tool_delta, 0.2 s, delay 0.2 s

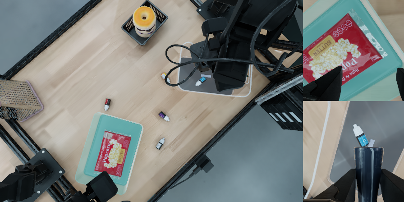R 184 502 149, 3 100 -9, -17 9 98, 18. L -166 526 -216, 9 100 -2, -80 6 -60, 41. Camera 699, 1 100 8, 100 -1 0

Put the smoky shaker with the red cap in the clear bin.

R448492602491479503482 L500500500500500500501
